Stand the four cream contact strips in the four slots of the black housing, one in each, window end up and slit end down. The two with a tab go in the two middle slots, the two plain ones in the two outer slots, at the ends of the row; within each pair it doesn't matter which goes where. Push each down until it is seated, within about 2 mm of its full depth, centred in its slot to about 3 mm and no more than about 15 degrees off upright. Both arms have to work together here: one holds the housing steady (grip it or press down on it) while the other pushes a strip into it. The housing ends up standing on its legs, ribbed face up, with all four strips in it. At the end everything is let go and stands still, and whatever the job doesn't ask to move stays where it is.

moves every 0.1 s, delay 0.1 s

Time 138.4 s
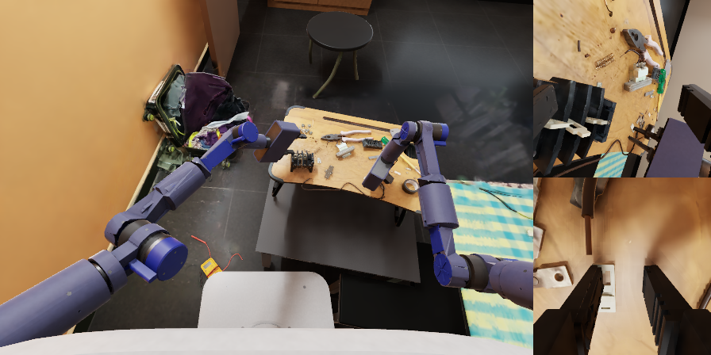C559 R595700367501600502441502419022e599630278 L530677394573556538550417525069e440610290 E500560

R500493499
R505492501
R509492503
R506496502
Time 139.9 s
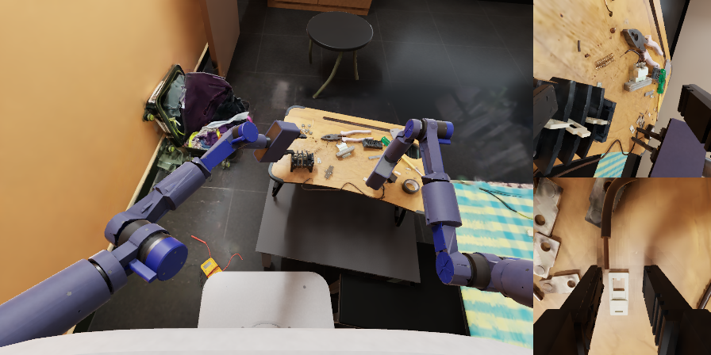C559 R597698366500600501442501419022e600630279 L530677394573556538550417525069e440610290 E500560

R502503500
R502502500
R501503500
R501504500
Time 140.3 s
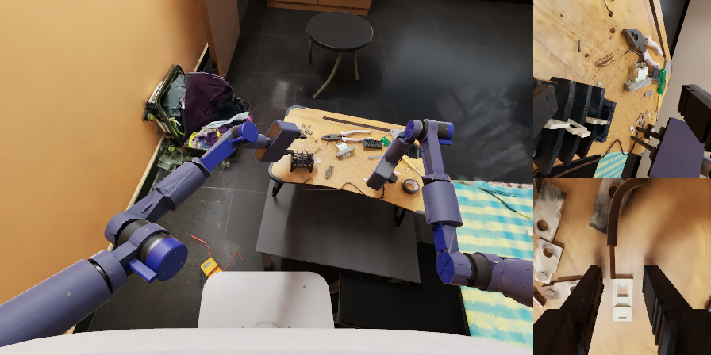C559 R598699367500600501442501419022e600630279 L530677394573556538550417525069e440610290 E500560

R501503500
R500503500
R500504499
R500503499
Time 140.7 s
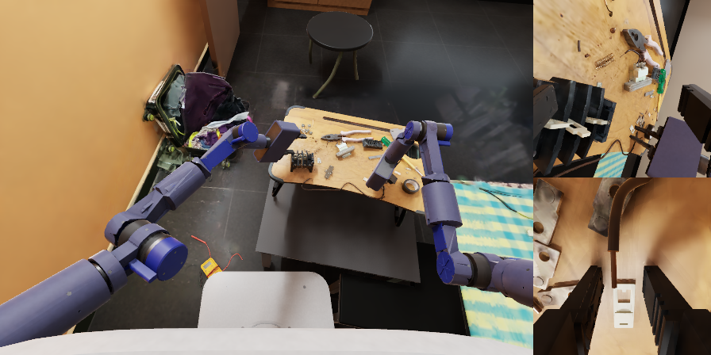C559 R598700367500600501442501419022e600630279 L530677394573556538550417525069e440610290 E500560

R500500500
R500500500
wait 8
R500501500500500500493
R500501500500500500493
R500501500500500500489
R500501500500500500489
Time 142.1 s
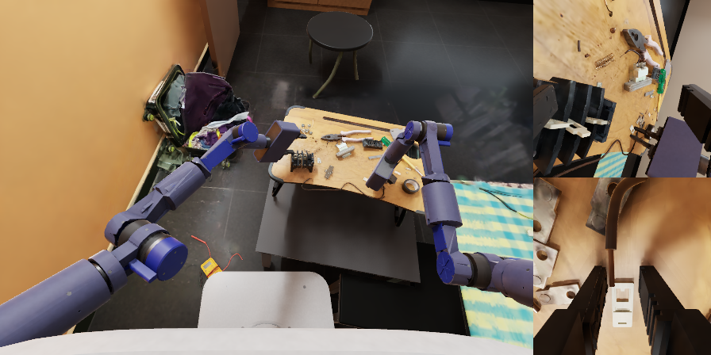C559 R597700367500600501442501419015e600630279 L530677394573556538550417525069e440610290 E500560

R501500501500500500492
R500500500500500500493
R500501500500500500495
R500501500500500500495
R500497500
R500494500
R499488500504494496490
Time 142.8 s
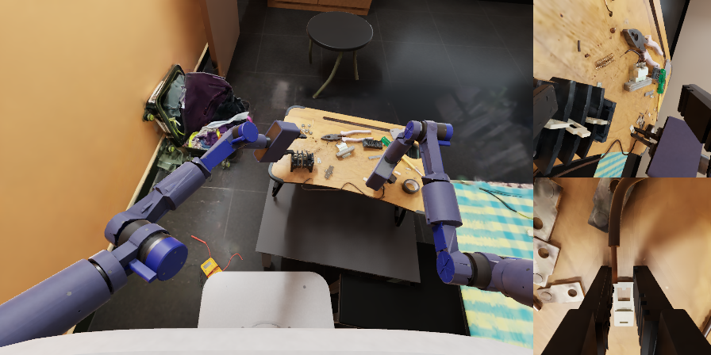C559 R597700367500600501442501419011e601630278 L530677394573556538550417525069e440610290 E500560

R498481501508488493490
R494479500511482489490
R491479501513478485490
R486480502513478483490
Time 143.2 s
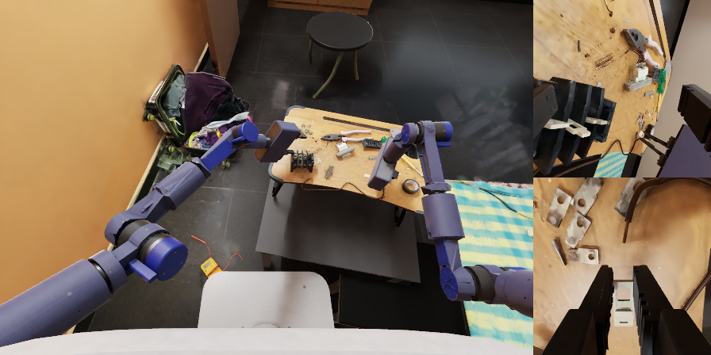C559 R596691367511598516462519410011e602633272 L530677394573556538550417525069e440610290 E500560

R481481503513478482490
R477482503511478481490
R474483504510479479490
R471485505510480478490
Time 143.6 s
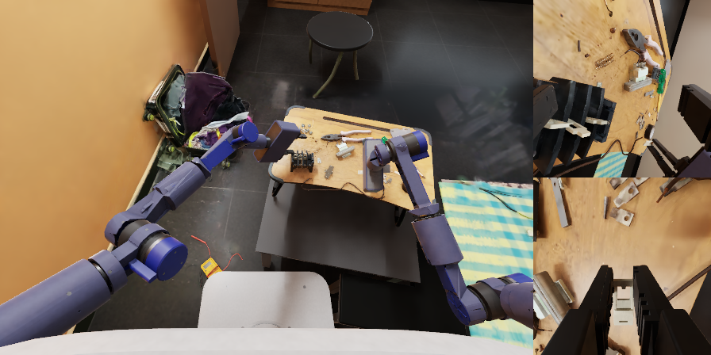C559 R588683369529587540502541409011e605636264 L530677394573556538550417525069e440610290 E500560

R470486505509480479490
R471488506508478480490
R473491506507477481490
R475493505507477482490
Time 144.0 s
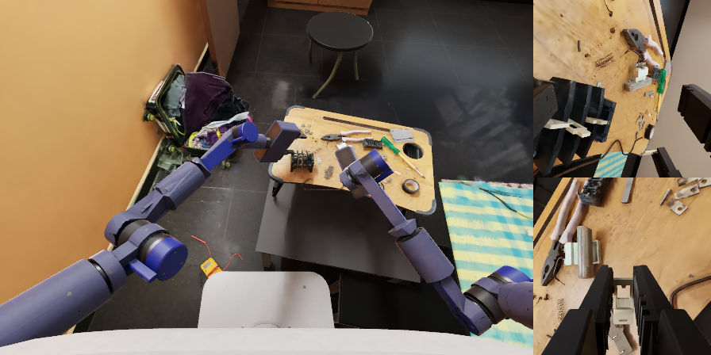C559 R575677371537569562544546423011e606637261 L530677394573556538550417525069e440610290 E500560

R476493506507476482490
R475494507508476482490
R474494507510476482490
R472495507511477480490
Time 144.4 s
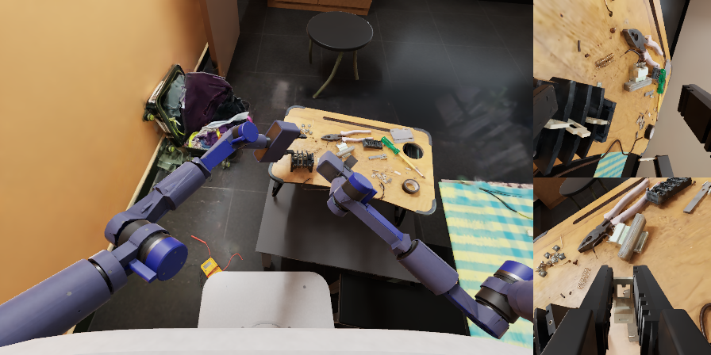C559 R563674374527551582579536451011e611636261 L530677394573556538550417525069e440610290 E500560

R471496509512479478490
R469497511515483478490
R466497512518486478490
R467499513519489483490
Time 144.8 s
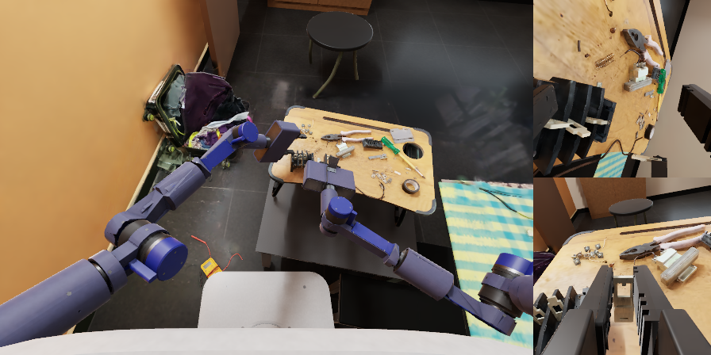C559 R551673379514525596598512482011e612635263 L530677394573556538550417525069e440610290 E500560

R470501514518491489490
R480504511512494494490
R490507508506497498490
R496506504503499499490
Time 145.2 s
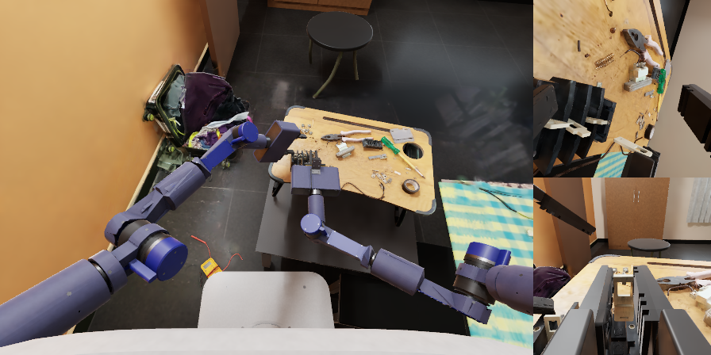C559 R541674384505502600600501495011e602634267 L530677394573556538550417525069e440610290 E500560

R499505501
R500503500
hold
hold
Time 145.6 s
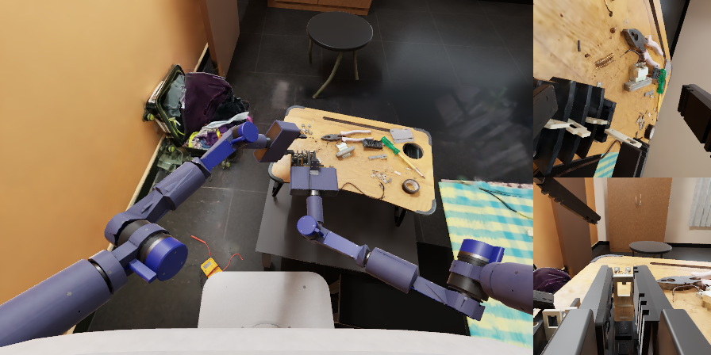C559 R540676385504500600600500496011e599634268 L530677394573556538550417525069e440610290 E500560

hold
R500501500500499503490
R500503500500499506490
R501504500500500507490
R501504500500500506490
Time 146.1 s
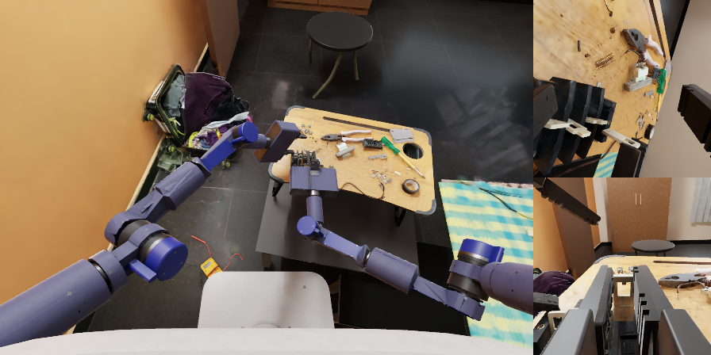C559 R540677385504500600600508496011e599633268 L530677394573556538550417525069e440610290 E500560

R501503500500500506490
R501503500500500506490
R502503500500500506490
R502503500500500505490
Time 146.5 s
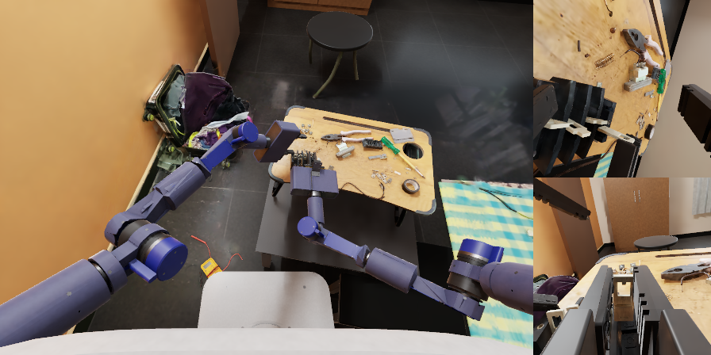C559 R541678385504500600599516496011e599633268 L530677394573556538550417525069e440610290 E500560

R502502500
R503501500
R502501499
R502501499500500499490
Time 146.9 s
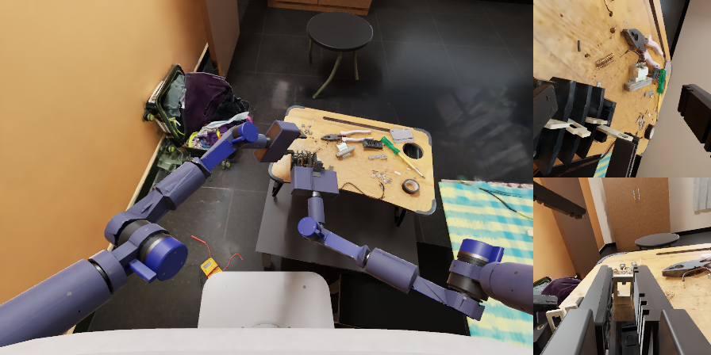C559 R541678385504500600598519496011e599633268 L530677394573556538550417525069e440610290 E500560

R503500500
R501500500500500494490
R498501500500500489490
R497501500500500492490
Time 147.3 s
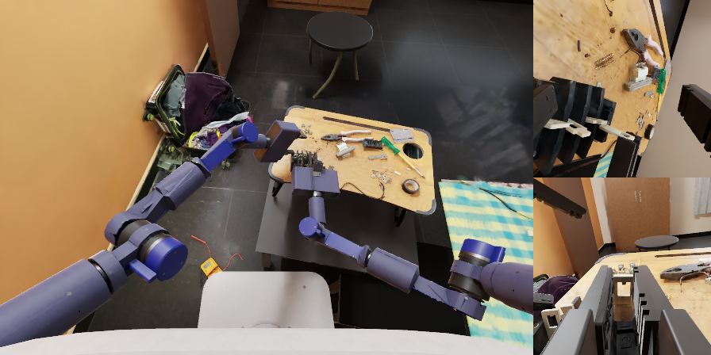C559 R541678385503500600599513497011e600633268 L530677394573556538550417525069e440610290 E500560

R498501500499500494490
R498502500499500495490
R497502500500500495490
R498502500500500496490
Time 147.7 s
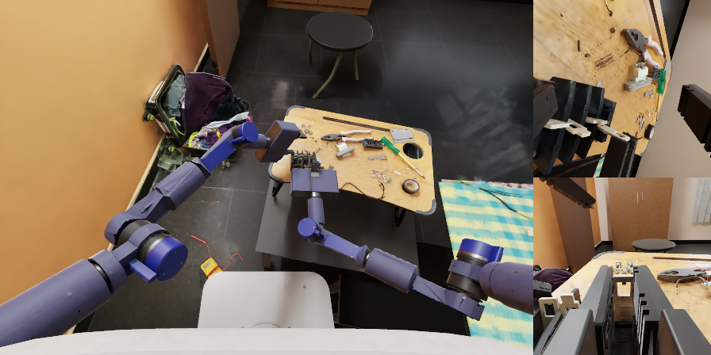C559 R540679385503500600600502497011e598633268 L530677394573556538550417525069e440610290 E500560

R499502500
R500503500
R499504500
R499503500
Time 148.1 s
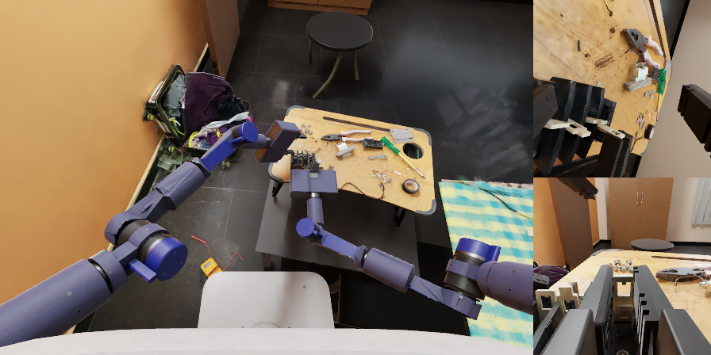C559 R540681385503501600600500497011e597633268 L530677394573556538550417525069e440610290 E500560

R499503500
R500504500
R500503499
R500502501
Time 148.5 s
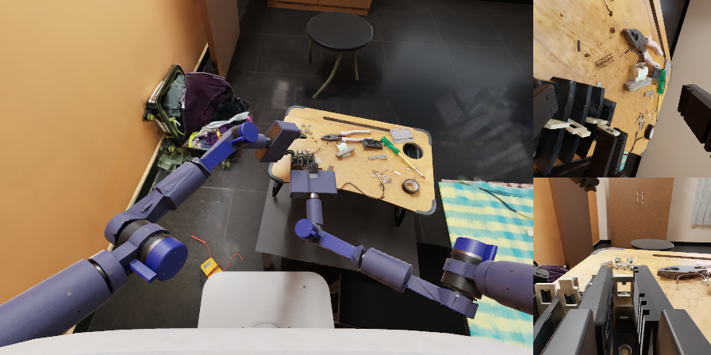C559 R540682385503500600600500497011e596633269 L530677394573556538550417525069e440610290 E500560

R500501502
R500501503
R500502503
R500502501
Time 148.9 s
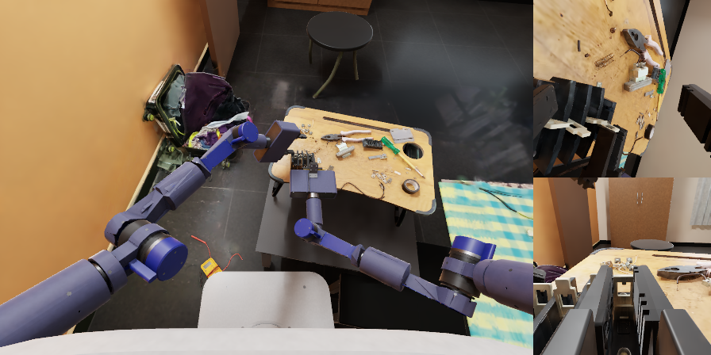C559 R540682385503500600600500497011e595633269 L530677394573556538550417525069e440610290 E500560

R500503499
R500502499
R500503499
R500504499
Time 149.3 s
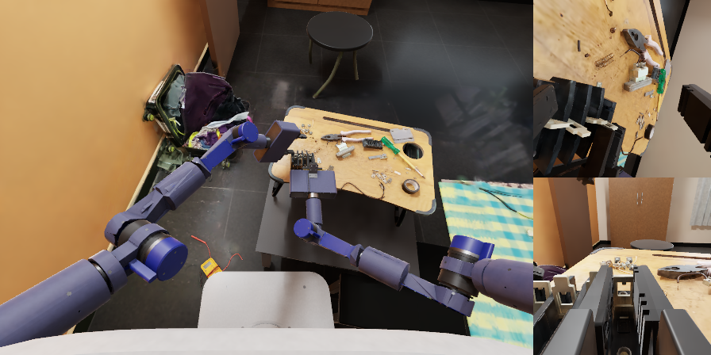C559 R540682386503500600600500497011e594633270 L530677394573556538550417525069e440610290 E500560

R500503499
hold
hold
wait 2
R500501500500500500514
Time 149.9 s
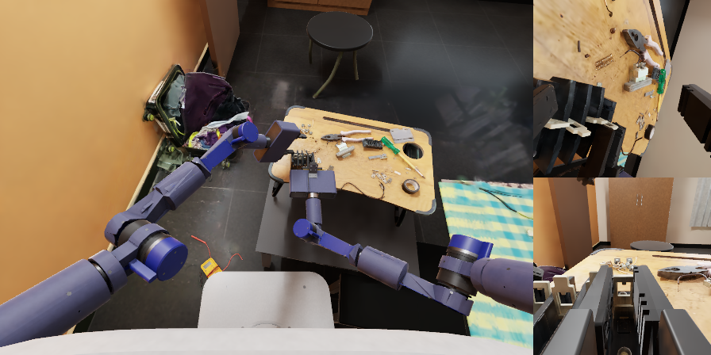C559 R540682386504499600600500496011e594632270 L530677394573556538550417525069e440610290 E500560

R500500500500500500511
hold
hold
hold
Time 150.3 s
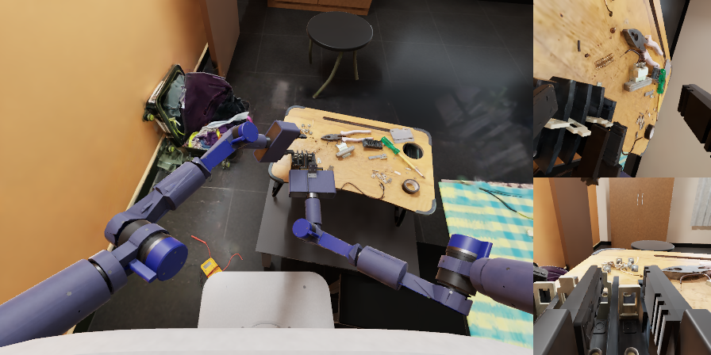C559 R539682386503499600600500497022e593632270 L530677394573556538550417525069e440610290 E500560

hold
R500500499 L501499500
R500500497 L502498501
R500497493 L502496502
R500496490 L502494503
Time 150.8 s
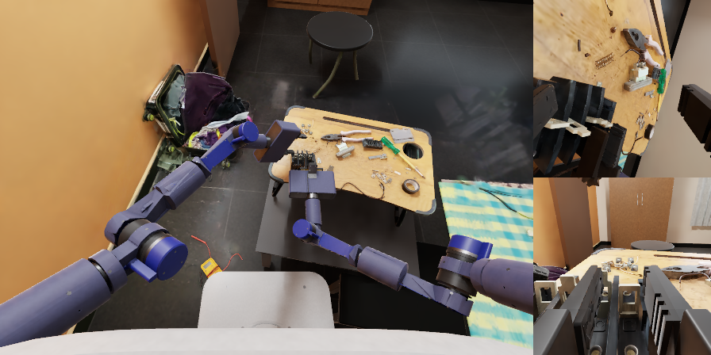C559 R540682385503500600600500497022e594633269 L530677394573557538550418526069e441609291 E500560

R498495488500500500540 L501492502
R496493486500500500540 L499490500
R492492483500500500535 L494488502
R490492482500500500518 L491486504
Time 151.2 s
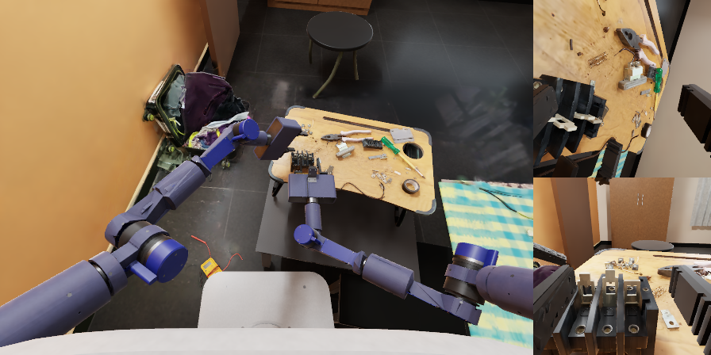C559 R537679379503500600600500497066e597635265 L530673394573557537551418526069e440610290 E500560

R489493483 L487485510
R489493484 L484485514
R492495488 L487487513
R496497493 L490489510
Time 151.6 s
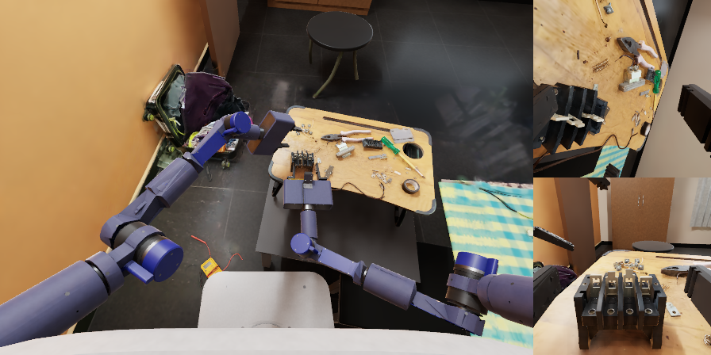C559 R534677373503500600600500497069e598636262 L525669397573558537552418526069e437611290 E500560

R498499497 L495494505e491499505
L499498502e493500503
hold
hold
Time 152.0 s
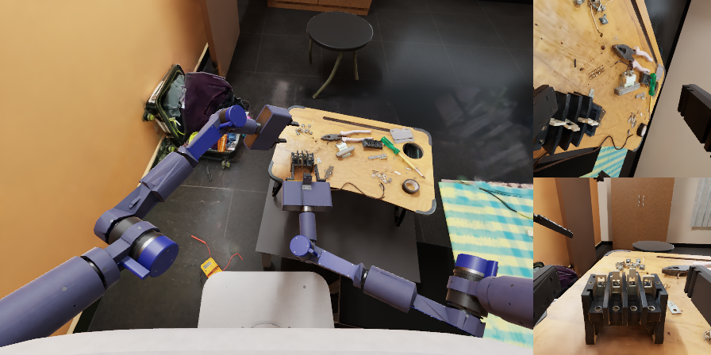C559 R533676371503500600600500497069e598636261 L523667399573557537551418526069e435611292 E500560

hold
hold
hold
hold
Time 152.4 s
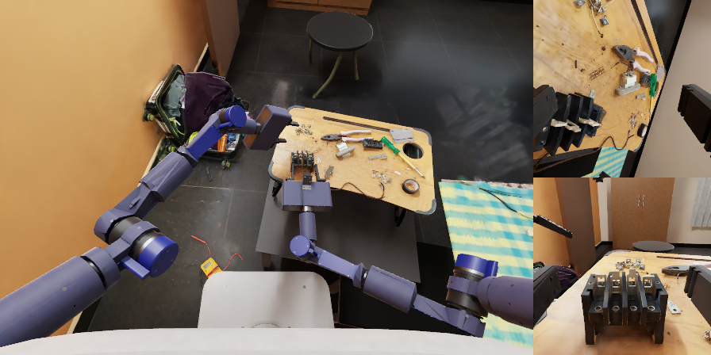C559 R533676371503500600600500497069e598636261 L523667399573557537551418526069e435611292 E500560

hold
hold
hold
hold
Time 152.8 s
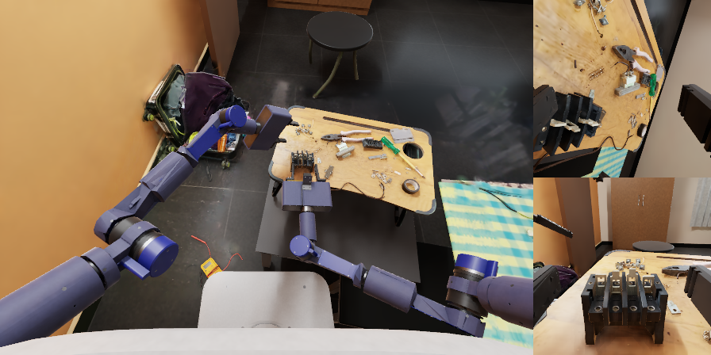C559 R533676371503500600600500497069e598636261 L523667399573557537551418526069e435611292 E500560

hold
hold
hold
hold
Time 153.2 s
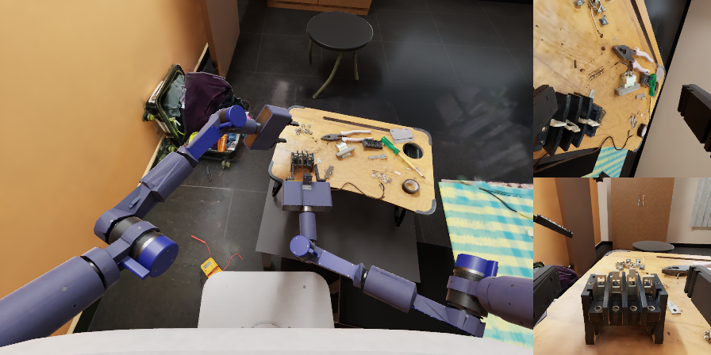C559 R533676371503500600600500497069e598636261 L523667399573557537551418526069e435611292 E500560

hold
hold
hold
hold
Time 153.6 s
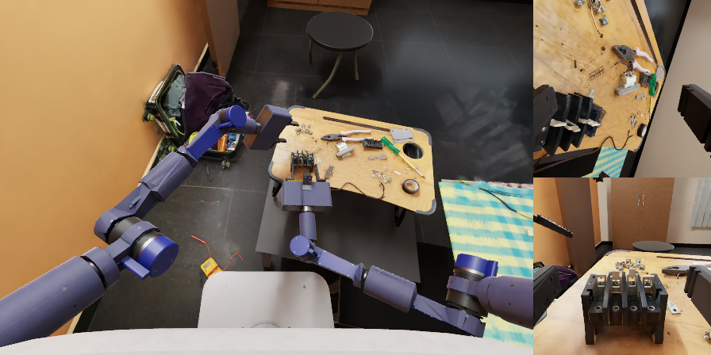C559 R533676371503500600600500497069e598636261 L523667399573557537551418526069e435611292 E500560

done
